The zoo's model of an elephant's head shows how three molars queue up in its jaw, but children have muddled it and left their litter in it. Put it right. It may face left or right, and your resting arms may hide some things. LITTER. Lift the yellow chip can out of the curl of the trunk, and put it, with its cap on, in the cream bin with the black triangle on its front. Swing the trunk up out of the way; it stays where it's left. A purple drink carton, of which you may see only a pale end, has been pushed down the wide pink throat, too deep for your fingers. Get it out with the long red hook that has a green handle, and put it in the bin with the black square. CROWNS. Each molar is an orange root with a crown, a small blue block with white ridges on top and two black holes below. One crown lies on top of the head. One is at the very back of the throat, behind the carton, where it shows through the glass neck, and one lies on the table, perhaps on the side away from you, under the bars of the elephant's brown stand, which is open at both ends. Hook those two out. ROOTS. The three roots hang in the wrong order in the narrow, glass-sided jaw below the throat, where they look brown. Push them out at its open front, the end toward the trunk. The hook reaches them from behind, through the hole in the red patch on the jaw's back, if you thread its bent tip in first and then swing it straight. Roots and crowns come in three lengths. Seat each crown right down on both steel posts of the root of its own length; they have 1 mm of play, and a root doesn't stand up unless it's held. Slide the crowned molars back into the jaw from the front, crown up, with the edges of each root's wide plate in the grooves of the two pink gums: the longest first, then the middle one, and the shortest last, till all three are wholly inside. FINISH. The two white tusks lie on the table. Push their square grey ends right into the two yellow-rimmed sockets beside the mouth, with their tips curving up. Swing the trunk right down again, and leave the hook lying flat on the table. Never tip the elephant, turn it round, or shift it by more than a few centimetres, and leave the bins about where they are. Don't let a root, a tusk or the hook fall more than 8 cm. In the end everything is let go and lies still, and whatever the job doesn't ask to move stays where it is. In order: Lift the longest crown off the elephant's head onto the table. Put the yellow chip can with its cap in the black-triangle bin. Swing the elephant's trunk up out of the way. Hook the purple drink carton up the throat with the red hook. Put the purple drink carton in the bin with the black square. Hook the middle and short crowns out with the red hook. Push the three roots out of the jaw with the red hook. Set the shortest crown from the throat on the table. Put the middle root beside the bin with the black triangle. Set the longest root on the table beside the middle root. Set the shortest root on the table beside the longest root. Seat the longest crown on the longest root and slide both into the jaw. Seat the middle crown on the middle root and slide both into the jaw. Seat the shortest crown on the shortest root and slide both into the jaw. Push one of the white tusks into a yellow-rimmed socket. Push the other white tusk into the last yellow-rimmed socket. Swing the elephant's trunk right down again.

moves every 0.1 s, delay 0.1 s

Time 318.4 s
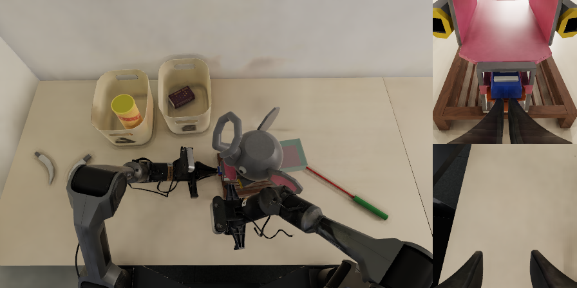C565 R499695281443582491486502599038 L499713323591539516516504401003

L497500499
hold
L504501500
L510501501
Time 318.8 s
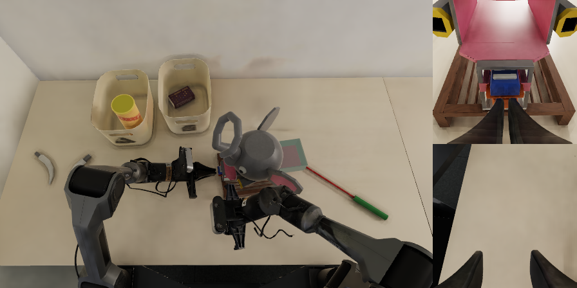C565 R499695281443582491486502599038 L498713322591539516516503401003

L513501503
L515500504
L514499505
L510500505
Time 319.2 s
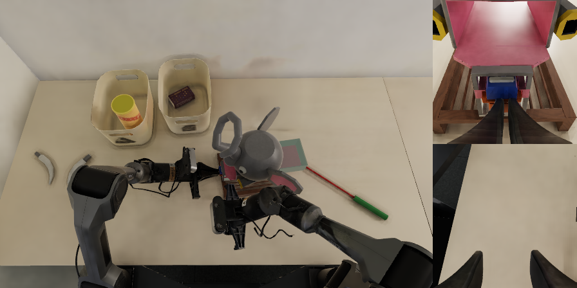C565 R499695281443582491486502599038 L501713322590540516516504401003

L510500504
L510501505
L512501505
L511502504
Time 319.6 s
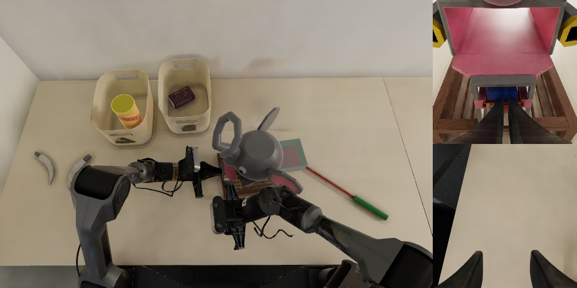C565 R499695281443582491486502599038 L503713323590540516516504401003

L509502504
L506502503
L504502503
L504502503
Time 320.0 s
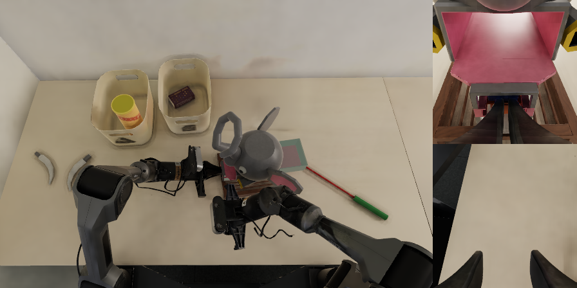C565 R499695281443582491486502599038 L504713323590540516516504401003

L504502503
L504502503
L503502502
L501502501
hold
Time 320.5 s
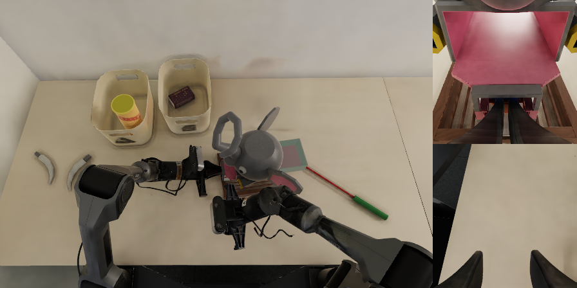C565 R499695281443582491486502599038 L505713324590540516516504401003

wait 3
L486500498
L471500496
L463502494501497501540
L462501492502495503540
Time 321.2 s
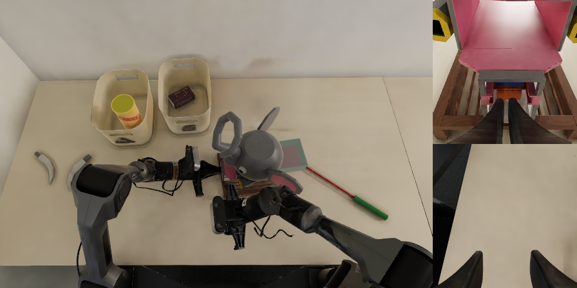C565 R499695281443582491486502599038 L499715324589541518519503402018

L467500494504489507534
L471501496505485510514
L469505501505482513500
L465506504505481515500
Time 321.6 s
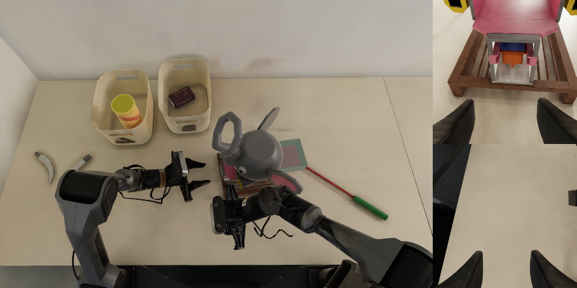C565 R499695281443582491486502599038 L490715322583547529529508405051

L461506505505481516500
L458505505505481516500
L454504506505481517500
L452504506505482518500
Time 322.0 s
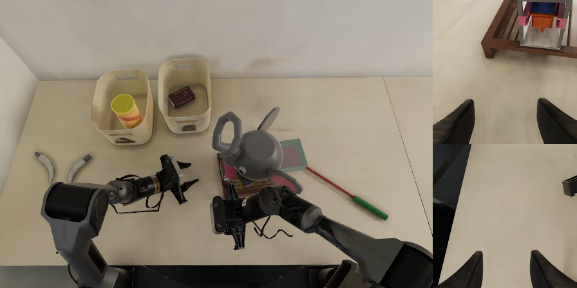C565 R499695281443582491486502599038 L479718324566558548546520413051

L451502506504483518500
L450501506503484517500
L463501503502488512500
L463500502501489512500
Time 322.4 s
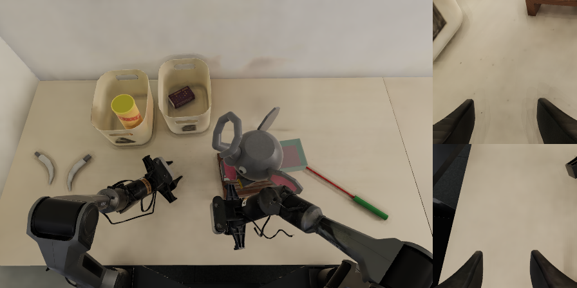C565 R499695281443582491486502599038 L464719327544566561555534424051

L459498503501488513500
L463498502500489512500
L461498501499489512500
L458497501498488513500
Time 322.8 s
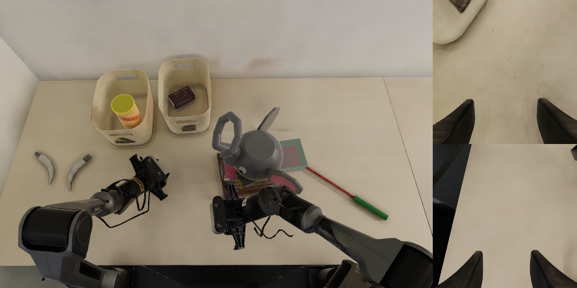C565 R499695281443582491486502599038 L453719329527570566559542431051

L459496501498489512500
L458494502497489511500
L456492504497488511500
L455490505496488511500
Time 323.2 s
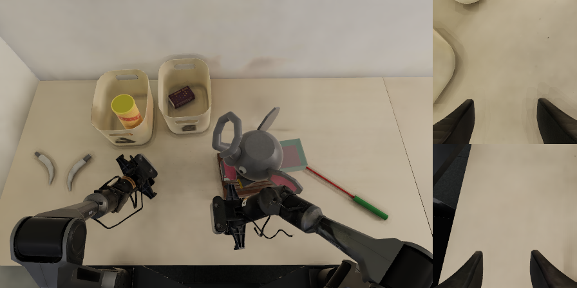C565 R499695281443582491486502599038 L440719330509575565561548437051

L455489505494489509500
L455488506493490507500
L454488506492491506500
L466490504494494504500
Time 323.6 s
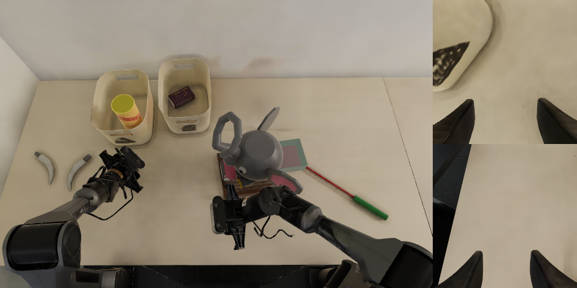C565 R499695281443582491486502599038 L425716332493580560564549441051

L471492502494494503500
L477493503495498499500
L471492507493499496500
L465492510491499494500
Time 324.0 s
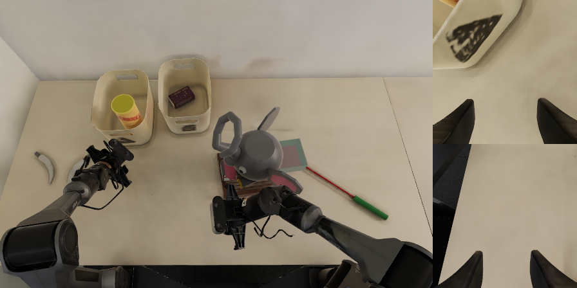C565 R499695281443582491486502599038 L416714334487583554566548442051

L472494508493500495500
L471499505493501493500
L466502505493503491500
L463503506493504489500
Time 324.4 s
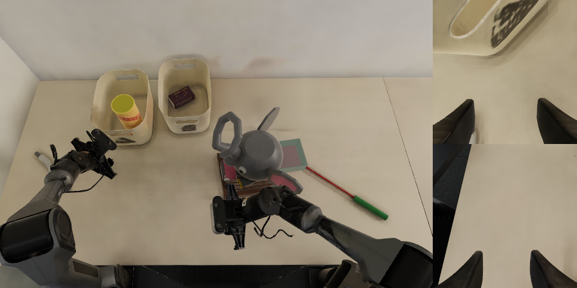C565 R499695281443582491486502599038 L405712338493588547570538440051

L472501505495503490500
L477504500496503491500
L480506497497504491500
L482507496497504492500
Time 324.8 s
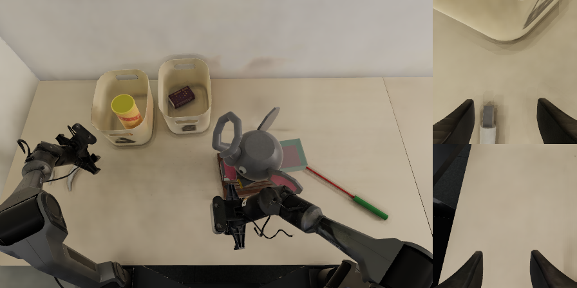C565 R499695281443582491486502599038 L395713340503590543572528436051

L485506496498503493500
L488505496499502494500
L490504496499502495500
L491503497499502496500
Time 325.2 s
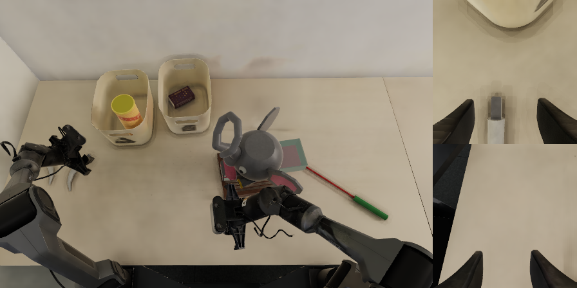C565 R499695281443582491486502599038 L390715340511590542572522434051

L492502497499502496500
L492502497499501496500
L492502497499501496500
L494502497499501497500
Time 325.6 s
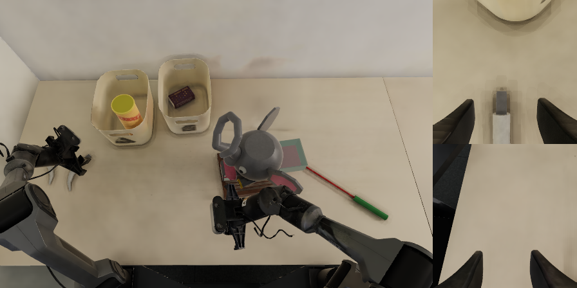C565 R499695281443582491486502599038 L387716340515590541572519433051

L497501497
L500500497
L500500497
L500499497
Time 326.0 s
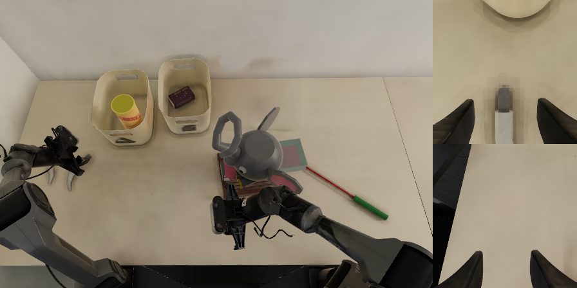C565 R499695281443582491486502599038 L386716340516590541572518433051

L500499497
L499500498
hold
hold
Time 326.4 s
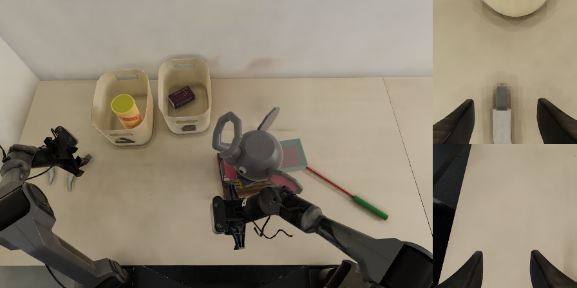C565 R499695281443582491486502599038 L386716339517590540572517432051

L499509503500501500489
L498516506500501500489
L498517506500501500494
L498517507
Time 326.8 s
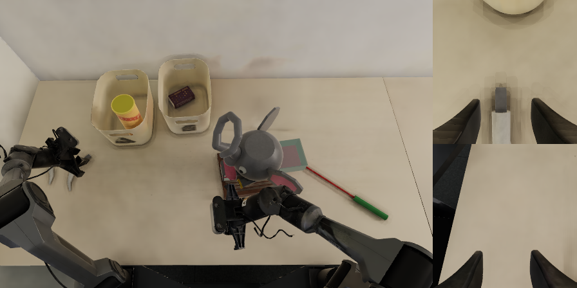C565 R499695281443582491486502599038 L386719339519590539571515431041

L498514507
L498513507
L499509505
L500507505
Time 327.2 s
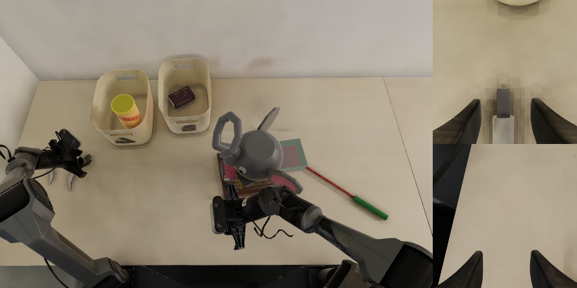C565 R499695281443582491486502599038 L385724341519590539571515432040

L500507505
L501509505
L501510505
L501509505
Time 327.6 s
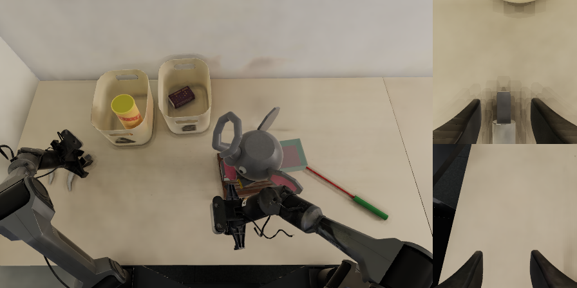C565 R499695281443582491486502599038 L386726341519590540571515432040

L501507504
L500504503
L500502502
L500502502
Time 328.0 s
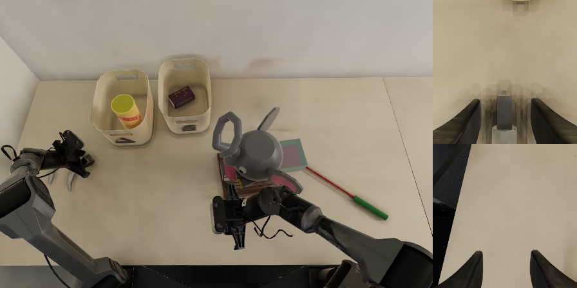C565 R499695281443582491486502599038 L386727342519590540571516432040

L500501502
L500501502
L500501501
hold
hold
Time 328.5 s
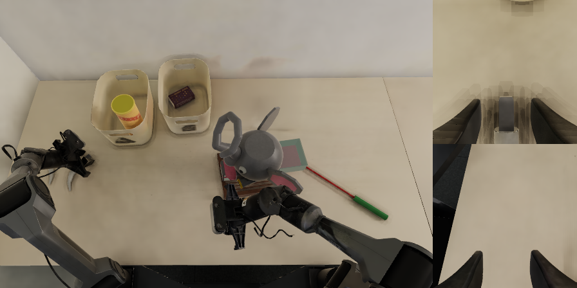C565 R499695281443582491486502599038 L386728342518590540571517432040

hold
hold
R500500500500500500509 L500501500500500500467
R500500500500500500509 L500501500500500500467
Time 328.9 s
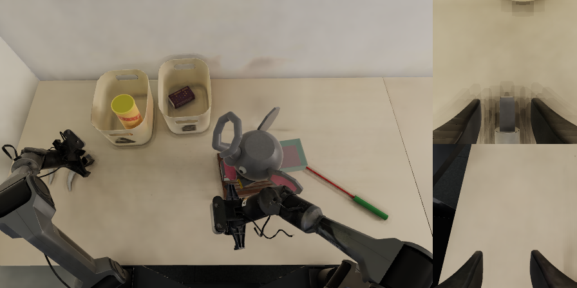C565 R499695281443582491486502599040 L386728343517590540571517432033

L501501500500500500483
hold
hold
hold
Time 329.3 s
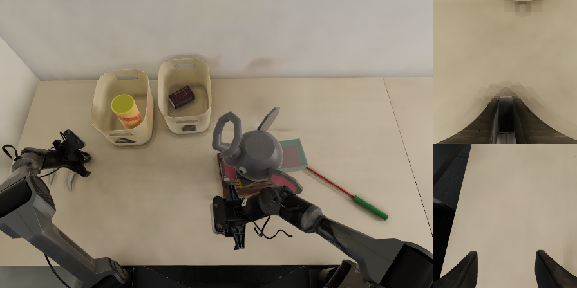C565 R499695281443582491486502599046 L386728343517590540571517432011

R499500500505500500500 L505486496499499498504
R498501499510499500500 L510473493498498497500
R498501499511499500500 L512468491497498497500
R496501500512500500500 L522475486495497494500
R496501501513500501500 L532486480493495492500
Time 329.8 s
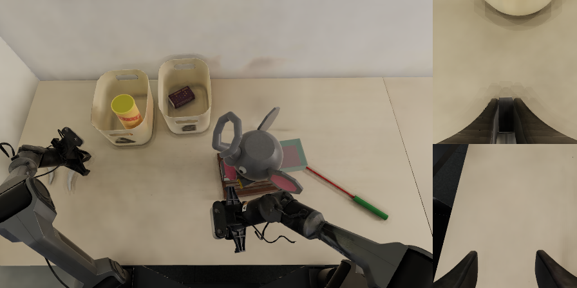C565 R499696280444583496485494599046 L388722341518590539573514433011

R495501502513500501500 L538494476491494489500
R494501503513500502500 L541496476490494489500
R493500503513500502500 L540495477490494489500
R493500504514500503500 L541494478490493490500
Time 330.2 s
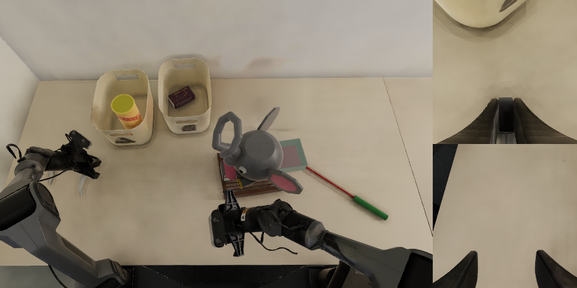C565 R498697280444582507484481597046 L400720335526591532578500438011

R493499504514499504500 L541494478490493490500
R492499504514499505500 L542494479490494489500
R491499504513498505500 L541494480490494489500
R490499504513498505500 L542493482490494489500
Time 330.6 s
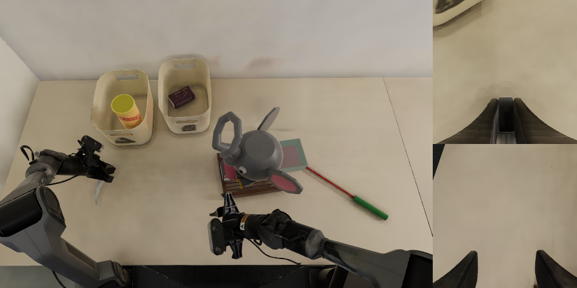C565 R497698280441579517484468593046 L413720328534591524582484445011

R489498504514498506500 L543493483489493488500
R489499504513498506500 L542492483490493489500
R489500504512497506500 L542492483489493489500
R488502503512496506500 L543492484489493488500
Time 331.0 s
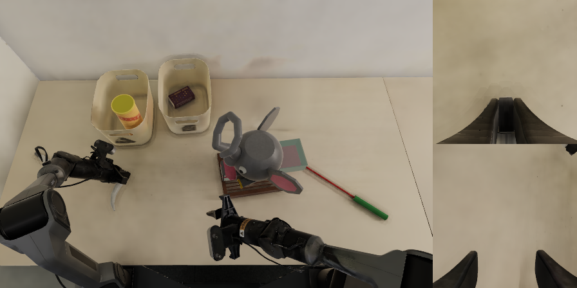C565 R494697281437573526484454588046 L427719323542589516583469453011

R488502502512496506500 L540493485489494489500
R488502502512494506500 L541493484489493488500
R487502502512493507500 L542492484488493488500
R488501500510494507500 L537492486490493489500
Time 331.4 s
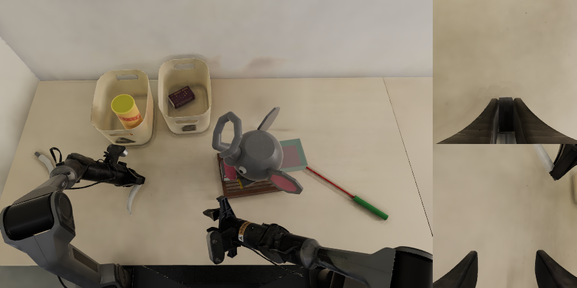C565 R492699283432566532483443580046 L440718318551585509582455464011

R487501499510493507500 L537492485489493489500
R487502499510492508500 L539492483488492489500
R489502499509492507500 L533492485489493490500
R489502499509491508500 L534492483488492490500
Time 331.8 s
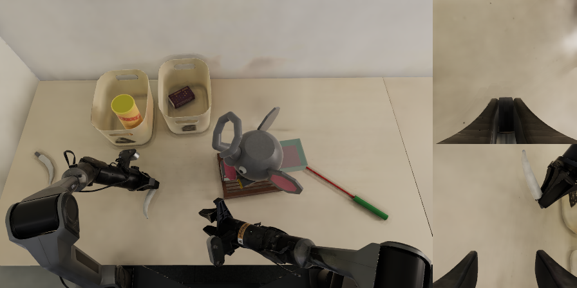C565 R489700283425558533481433572046 L452717314560580503579442478011

R489502501510490509500 L536492482486490489500
R491501501507493507500 L527493486490493492500
R493500501507492508500 L527491487492494493500
R494501502507492508500 L528489487494495494500
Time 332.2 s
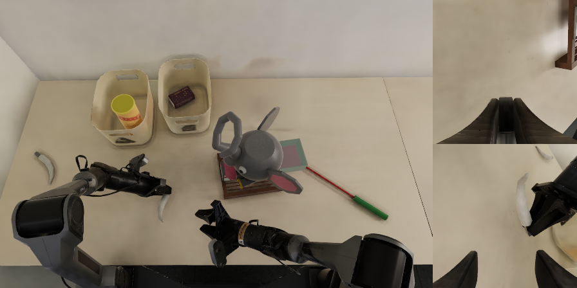C565 R487701283419549531479426563046 L462717309566575499575434493011

R495502502506492508500 L527490488494495495500
R496500501505493507500 L524490491497496497500
R498499502504494506500 L520490495
R498500501504495506500 L517491496
